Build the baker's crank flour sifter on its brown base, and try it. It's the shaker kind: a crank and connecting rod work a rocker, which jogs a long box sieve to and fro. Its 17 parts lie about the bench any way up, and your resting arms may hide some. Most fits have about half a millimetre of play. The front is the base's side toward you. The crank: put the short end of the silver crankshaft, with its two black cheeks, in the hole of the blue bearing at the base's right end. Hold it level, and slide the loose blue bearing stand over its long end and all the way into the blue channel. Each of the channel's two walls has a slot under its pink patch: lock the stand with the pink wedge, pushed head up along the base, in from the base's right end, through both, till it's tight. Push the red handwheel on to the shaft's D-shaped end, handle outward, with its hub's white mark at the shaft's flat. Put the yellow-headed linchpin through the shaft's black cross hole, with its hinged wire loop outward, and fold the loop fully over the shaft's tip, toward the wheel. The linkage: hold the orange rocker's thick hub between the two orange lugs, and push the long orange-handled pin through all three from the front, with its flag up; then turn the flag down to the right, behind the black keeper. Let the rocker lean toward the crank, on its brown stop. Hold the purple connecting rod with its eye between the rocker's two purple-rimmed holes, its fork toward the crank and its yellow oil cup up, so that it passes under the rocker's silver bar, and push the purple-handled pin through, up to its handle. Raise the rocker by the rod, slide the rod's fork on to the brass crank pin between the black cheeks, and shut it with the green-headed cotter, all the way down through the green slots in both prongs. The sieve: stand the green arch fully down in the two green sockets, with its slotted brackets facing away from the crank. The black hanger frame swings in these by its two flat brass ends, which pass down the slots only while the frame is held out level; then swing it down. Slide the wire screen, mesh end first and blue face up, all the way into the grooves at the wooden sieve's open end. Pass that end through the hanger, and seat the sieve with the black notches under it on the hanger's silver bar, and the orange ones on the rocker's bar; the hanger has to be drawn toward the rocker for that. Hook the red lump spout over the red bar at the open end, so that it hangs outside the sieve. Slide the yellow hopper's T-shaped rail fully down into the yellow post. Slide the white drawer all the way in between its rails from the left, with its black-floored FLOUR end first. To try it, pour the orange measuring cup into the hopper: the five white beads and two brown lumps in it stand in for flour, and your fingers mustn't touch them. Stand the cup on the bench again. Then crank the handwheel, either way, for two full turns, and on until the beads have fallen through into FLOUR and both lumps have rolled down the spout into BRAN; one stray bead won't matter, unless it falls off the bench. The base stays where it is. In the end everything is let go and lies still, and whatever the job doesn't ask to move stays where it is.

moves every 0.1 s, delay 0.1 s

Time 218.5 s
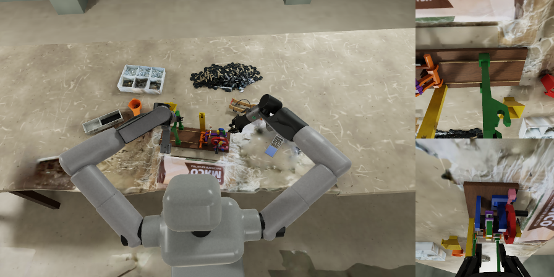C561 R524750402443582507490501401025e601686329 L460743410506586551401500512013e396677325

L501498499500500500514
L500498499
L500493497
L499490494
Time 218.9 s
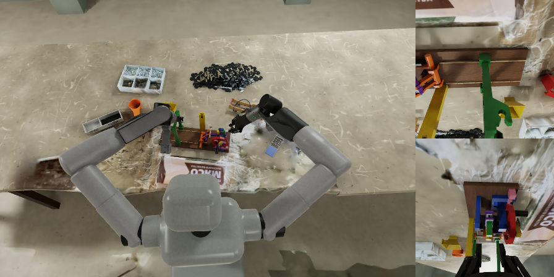C561 R524750402443582507490501401025e601686329 L461742410506586551401500512027e396676324

L499485492
L499482491
L499480490
L498480490
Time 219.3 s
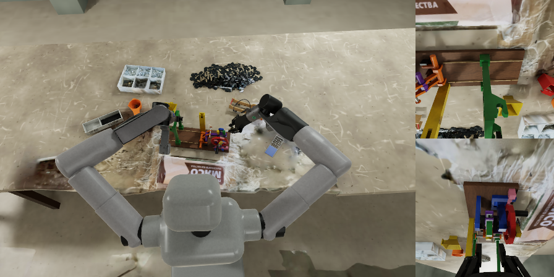C561 R524750402443582507490501401025e601686329 L460737406506586551401500512027e395674322

L499487494
L499494498
hold
hold
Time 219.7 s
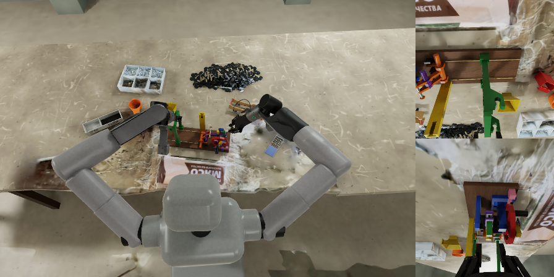C561 R524750402443582507490501401025e601686328 L460733404506586551401500512027e395673320

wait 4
R507493501499504500500
R514486502498509500500
R524486505498517500500
R530490507497523499500
R533495507496526499500
